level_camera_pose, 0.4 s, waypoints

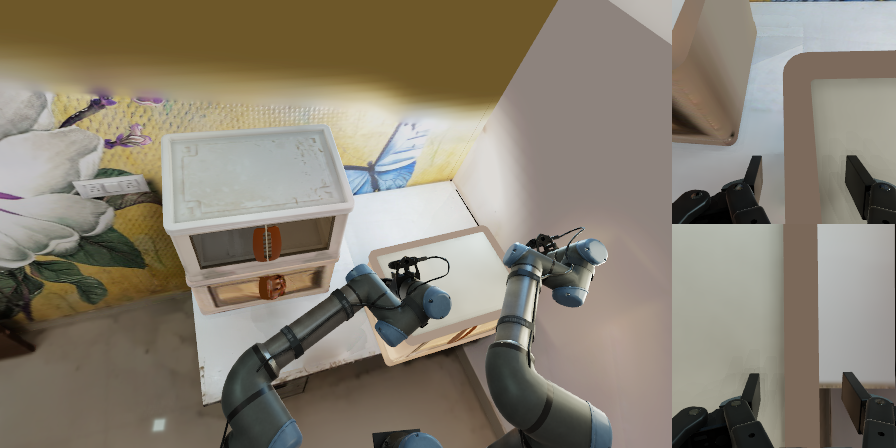R 783 1050 580, -8 97 24, 95 0 32, 58. L 302 1052 542, -21 77 61, 95 1 31, 58. Camera 1342, 11 81 57, 99 -13 0
R696763395492597524595500532058 L576763386479577561595501531058

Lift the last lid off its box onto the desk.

R696763395492597525595500532016 L576762386480577561595500531017
